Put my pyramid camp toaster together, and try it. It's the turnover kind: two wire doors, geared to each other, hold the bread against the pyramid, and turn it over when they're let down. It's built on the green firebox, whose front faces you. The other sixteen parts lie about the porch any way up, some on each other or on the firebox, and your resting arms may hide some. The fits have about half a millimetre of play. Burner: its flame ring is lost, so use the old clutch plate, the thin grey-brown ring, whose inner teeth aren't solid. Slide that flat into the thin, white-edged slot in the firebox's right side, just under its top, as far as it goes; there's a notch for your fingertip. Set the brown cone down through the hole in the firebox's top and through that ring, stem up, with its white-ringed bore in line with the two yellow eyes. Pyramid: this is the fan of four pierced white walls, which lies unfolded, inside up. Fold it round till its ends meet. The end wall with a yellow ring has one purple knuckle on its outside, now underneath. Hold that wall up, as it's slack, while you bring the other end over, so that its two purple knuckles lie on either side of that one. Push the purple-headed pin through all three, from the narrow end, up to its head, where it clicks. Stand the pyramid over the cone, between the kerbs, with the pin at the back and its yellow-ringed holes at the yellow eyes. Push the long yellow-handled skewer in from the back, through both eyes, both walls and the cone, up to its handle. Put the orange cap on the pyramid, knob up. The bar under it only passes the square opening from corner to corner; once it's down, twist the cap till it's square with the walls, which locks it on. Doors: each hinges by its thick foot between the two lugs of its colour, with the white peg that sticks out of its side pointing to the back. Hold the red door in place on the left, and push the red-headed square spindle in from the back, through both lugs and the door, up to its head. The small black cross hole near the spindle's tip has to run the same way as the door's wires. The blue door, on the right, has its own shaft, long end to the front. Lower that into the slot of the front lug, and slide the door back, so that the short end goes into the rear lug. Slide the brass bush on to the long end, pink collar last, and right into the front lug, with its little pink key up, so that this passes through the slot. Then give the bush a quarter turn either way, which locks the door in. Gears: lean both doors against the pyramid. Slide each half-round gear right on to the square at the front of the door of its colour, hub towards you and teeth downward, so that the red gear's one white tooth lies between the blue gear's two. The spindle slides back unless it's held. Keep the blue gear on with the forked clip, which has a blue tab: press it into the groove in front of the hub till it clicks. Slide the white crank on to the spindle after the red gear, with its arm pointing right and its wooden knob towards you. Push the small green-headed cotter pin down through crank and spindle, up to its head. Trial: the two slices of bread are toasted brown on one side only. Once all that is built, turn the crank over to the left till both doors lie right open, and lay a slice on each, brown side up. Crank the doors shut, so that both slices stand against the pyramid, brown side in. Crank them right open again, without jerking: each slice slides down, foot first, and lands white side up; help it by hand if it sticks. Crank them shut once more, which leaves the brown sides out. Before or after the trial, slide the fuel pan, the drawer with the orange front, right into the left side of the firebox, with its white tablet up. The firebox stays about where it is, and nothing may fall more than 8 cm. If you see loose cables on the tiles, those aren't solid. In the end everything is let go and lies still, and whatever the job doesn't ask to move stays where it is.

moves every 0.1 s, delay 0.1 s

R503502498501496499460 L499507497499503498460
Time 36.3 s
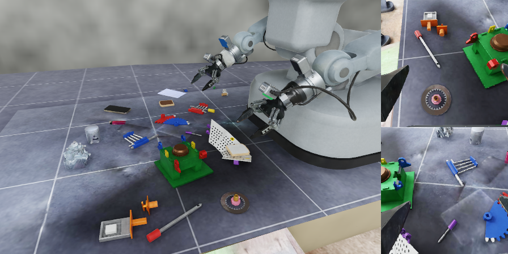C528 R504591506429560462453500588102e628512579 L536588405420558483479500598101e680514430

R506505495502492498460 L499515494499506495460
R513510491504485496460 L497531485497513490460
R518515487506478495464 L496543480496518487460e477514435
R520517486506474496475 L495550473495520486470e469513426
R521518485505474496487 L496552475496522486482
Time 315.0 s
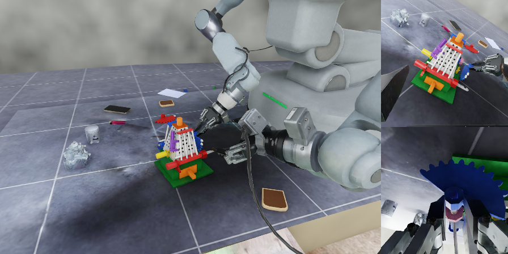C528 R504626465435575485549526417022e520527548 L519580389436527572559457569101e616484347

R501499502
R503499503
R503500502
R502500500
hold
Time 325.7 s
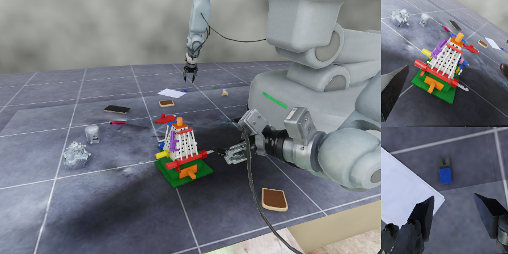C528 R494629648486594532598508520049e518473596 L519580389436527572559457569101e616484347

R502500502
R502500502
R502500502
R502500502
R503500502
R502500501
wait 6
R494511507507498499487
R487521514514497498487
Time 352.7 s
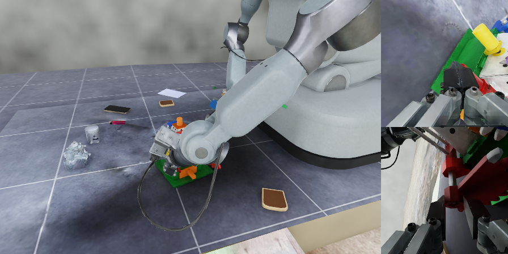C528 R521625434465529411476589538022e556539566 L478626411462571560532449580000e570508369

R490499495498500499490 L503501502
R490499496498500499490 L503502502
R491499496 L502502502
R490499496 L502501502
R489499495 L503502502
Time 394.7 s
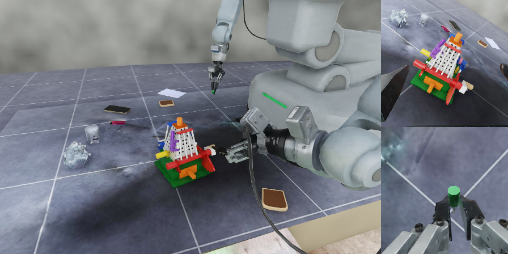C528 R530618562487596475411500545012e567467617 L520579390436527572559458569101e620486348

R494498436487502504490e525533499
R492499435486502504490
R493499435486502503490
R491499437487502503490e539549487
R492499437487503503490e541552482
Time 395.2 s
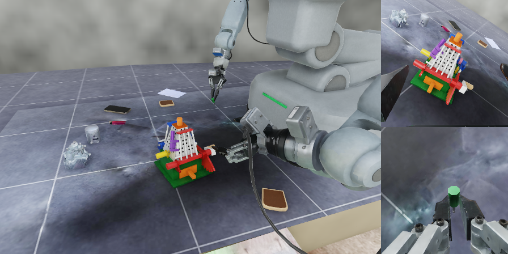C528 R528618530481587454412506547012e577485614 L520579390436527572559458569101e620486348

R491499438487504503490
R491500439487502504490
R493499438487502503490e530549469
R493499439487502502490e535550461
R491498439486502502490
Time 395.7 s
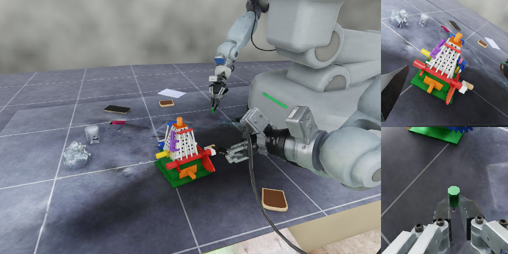C528 R525617498475573436413513548012e594509601 L520579390436527572559458569101e620486348

R489498441487503503490
R492498440487502503490e524542450
R494497439486502502490e522539446
R490497441487502502490
R490497442488502502490
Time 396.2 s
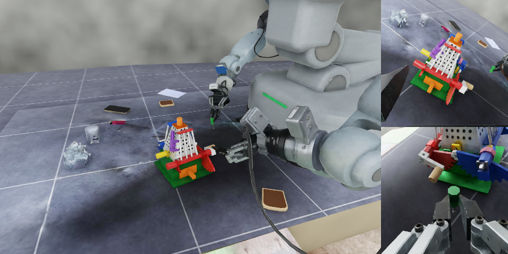C528 R521615467470554422414520547012e605529577 L520579390436527572559458569101e620486348

R493496442487501501490e508527445
R495496443487501501490e506523445
R492497455490502501490
R494498463493501501490
R498499475495500501490e502508471
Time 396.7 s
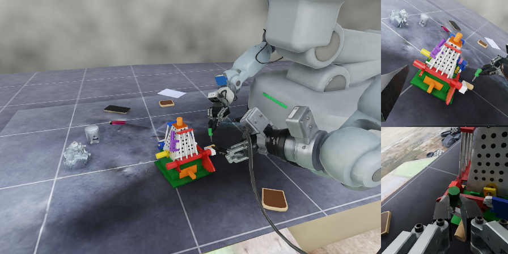C528 R518612442467537413414527544012e607539556 L520579390436527572559458569101e620486348

R500499483496500500490e505505475
R498501495
R499502500
hold
hold
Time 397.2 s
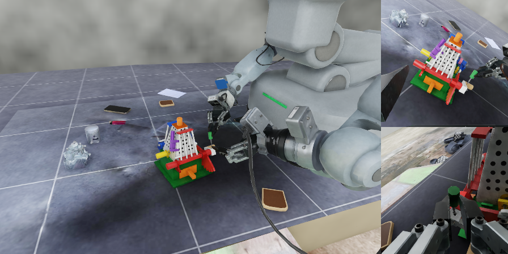C528 R518612438467534412414528543012e607541549 L520579390436527572559458569101e620486348

hold
R498501499496499498490
R497501499493499496490
R497506500496500497490
R500508499e500502489
R501507497e502502488
R500506498
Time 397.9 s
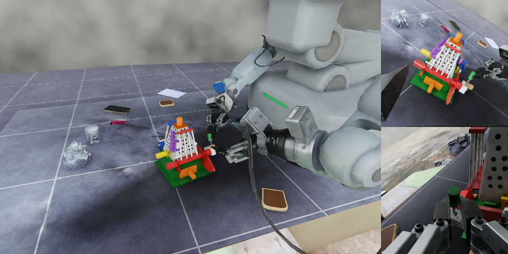C528 R518613437469530410415534541012e606542547 L520579390436527572559458569101e620486348

R501507499
R503509499
R504510499
R500500500500500500490
R500500500
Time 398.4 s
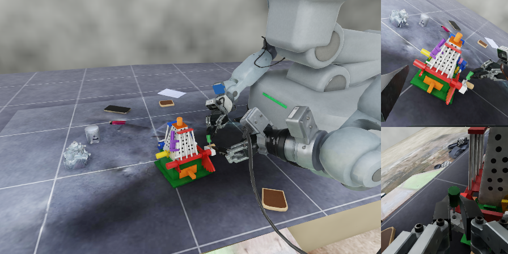C528 R517614436468528410415533541012e605543545 L520579390436527572559458569101e620486348

hold
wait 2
R503502502
R504502504501500498490
R503499505
R501497504
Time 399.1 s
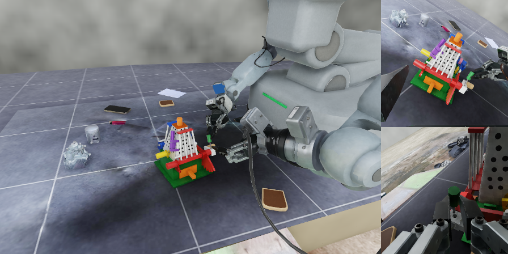C528 R518614437468530410415534541012e606543545 L520579390436527572559458569101e620486348

R500497502
R499497501
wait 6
R501500500
R501501499
R501503498
R501506497
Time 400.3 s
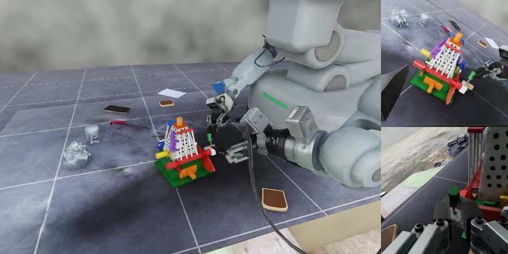C528 R518614437468530410415534541012e606542546 L520579390436527572559458569101e620486348

R501505497
R502505497
R503506497
R504508497
R503508497
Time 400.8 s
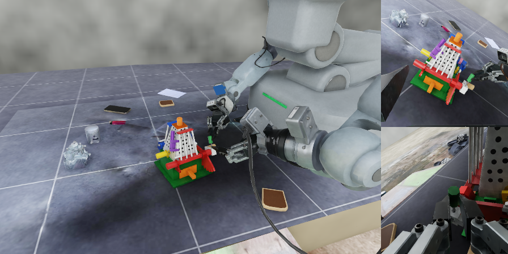C528 R518616437468529410415534541012e606543545 L520579390436527572559458569101e620486348

R504509496
R504510496e500501491
R504510496e500501491
R504509496
R504509497
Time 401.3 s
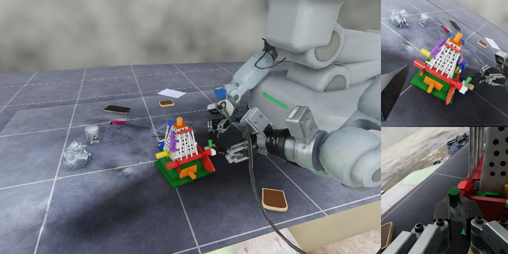C528 R519619436468529410416534541012e605543542 L520579390436527572559458569101e620486348

R504507497
R503504498
R503503499
R503502499
R503502499
R503502499
R503502499
R503502499
R503502499
R502502499
R502502499
R502502499
R502502499500500500514
R501501500500500500508
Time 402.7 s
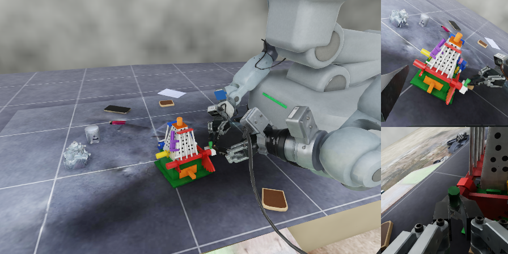C528 R519620435468529410415534541013e605544541 L520579390436527572559458569101e620486348

R501501500500500500506
R498498500
R497498500
R497498500
R497498500
R497498500
R497498500
R498498500
R498498500
R498498500
R498499500
R498499500
R498499500
R498499500
R498499500
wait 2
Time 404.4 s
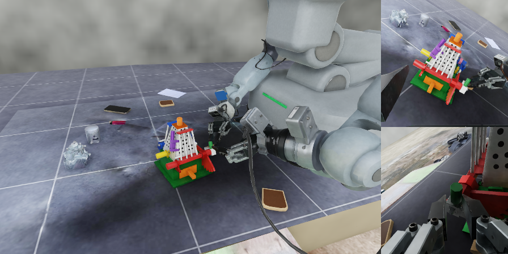C528 R520621435468529410415534541020e605543543 L520579390436527572559458569101e620486348

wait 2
R503497507
R505495513
R507494523502499499500
R507492528504498499500
R496489537512495499500
R487488543520493498500
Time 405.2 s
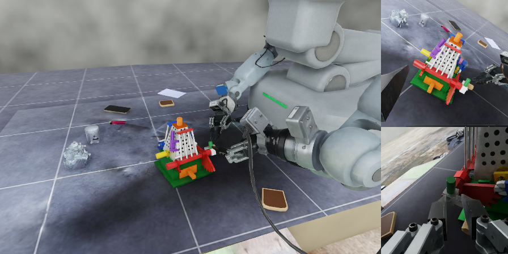C528 R522619447472538412415533541020e608540550 L520579390436527572559458569101e620486348

R477483550522496497540
R478484553521499496540
R479487556520501496540
R479489556519502496540
R478490556518502497536
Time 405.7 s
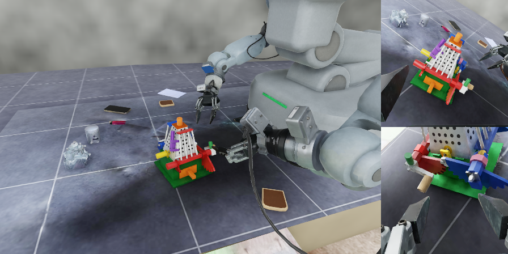C528 R511615475479571433417523550073e605537565 L520579390436527572559458569101e620486348

R477492555517502498523
R474493555515502499509
R474494555514501500500
R473497556512502500500
R473497553508505499500
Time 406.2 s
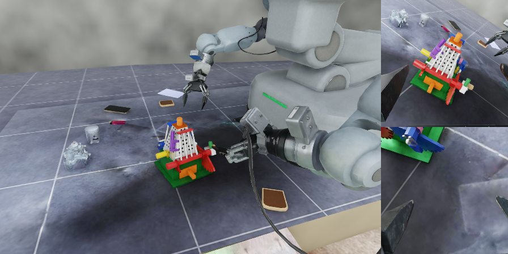C528 R499613503479586454418510557096e598537570 L520579390436527572559458569101e620486348

R470501558508505500500
R472504557508504500500
R474507557506505499500
R475508557505506499500e482501507
R475511558503507498500e482502503
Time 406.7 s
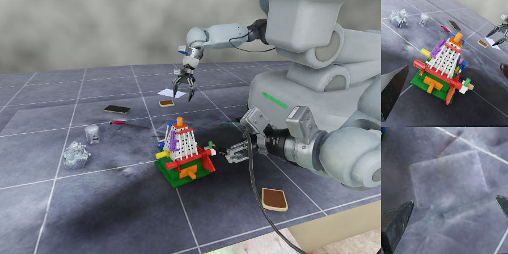C528 R485614531476591467423503564096e592538570 L520579390436527572559458569101e620486348

R475512556501509498500
R476514559501511497500
R479515558502512497500
R480516558502513496500
R482517557503515495500
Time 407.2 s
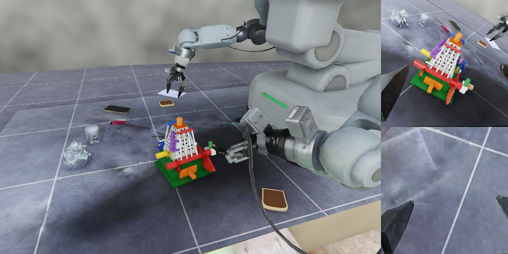C528 R472621558474593473436505577096e580539570 L520579390436527572559458569101e620486348

R484518559504517493500
R486519559505518492500
R487518558505519493500e457515463
R486517548502520494500e451511461
R488515539502516495500
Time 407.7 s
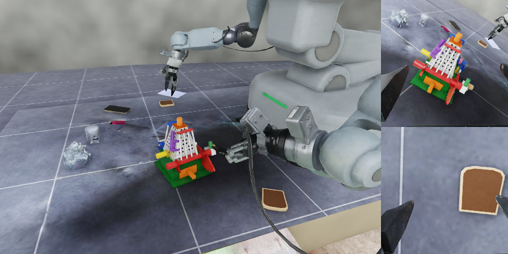C528 R464629588480597490464502593096e564542563 L520579390436527572559458569101e620486348

R490512532501513495500
R496509523502509496500e471496489
R496505514501506498500e479497489
R498503504
R500502501
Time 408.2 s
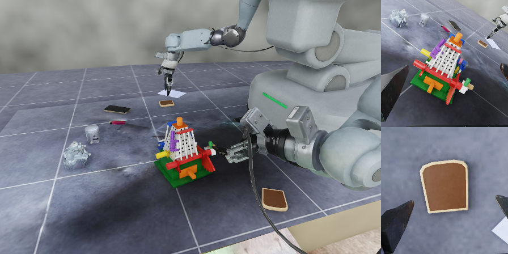C528 R461633598483599495477501597096e550541557 L520579390436527572559458569101e620486348

hold
hold
hold
L501507508500498496460
L501513516501496492460
L505523535503493486460
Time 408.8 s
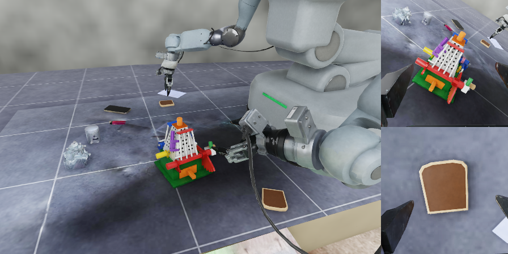C528 R461633598484599495477501597096e549541556 L519582391434530569554455571073e620486348

L506532546504489480464
L509534555505488479476
L508532556505487480487
L509533557506486481500
L508533557506486481500
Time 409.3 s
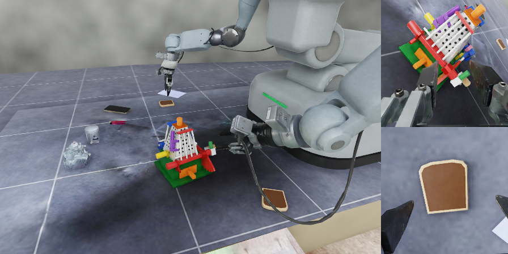C528 R461633598484599495477501597096e549541556 L520600412432550554515438577037e620490350

L509535556505485481500e496531511
L508533555505484482500e496537515
L507531552505483484500
L505529549504484486500
L504524540503487489500
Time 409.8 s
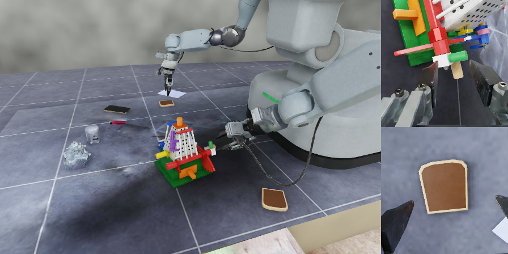C528 R461633598484599495477501597096e549541556 L523619435437568538472435570037e616504356

L503518532503489492500
L501512519502492495500
L501508513501496496500
L500504504
L499500502e504504503
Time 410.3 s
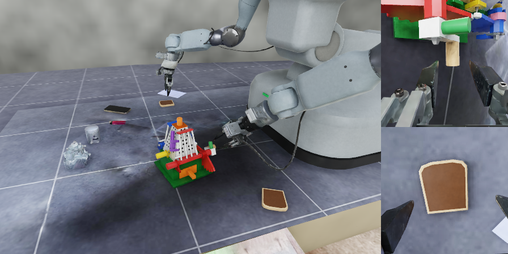C528 R461633598484599495477501597096e549541556 L523625445439573533458436564037e613514361

Le505503502
hold
hold
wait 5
L496505505
L493509507
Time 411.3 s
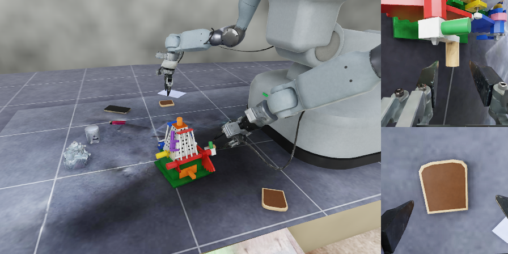C528 R461633598484599495477501597096e549541556 L523625445439572533458436564037e613516363

L493510505500500501500
L494509501
L497505499
L497504500
L496505500
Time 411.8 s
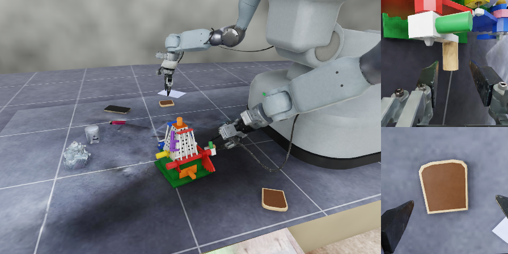C528 R461633598484599495477501597096e549541556 L521628447439572533458436564037e611519365

L494506501
L494506501
L495505501
L496503499500500500464
L497501498500500500464
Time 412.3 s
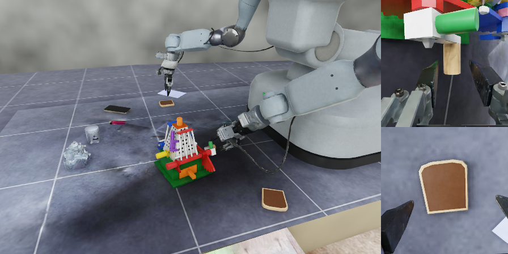C528 R461633598484599495477501597096e549541556 L519631449439572533458436564026e610521367

L497500498500499501475
L498499498500499501484
L498500498500500500484
L498500498500500500484
L498500498
